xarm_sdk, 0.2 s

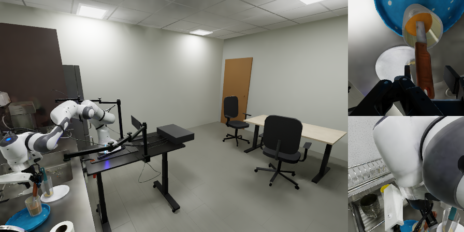R 496 499 336, -8 -25 -97, 91 -41 3, 51. Camera 267 1637 984, -54 -80 -26, -83 56 0
arm.set_servo_cartesian([495.7, 498.5, 335.7, 178.0, 15.0, 65.4])
arm.set_gripper_position(494)

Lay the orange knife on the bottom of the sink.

arm.set_servo_cartesian([490.3, 493.0, 333.9, 178.2, 15.2, 65.3])
arm.set_gripper_position(491)
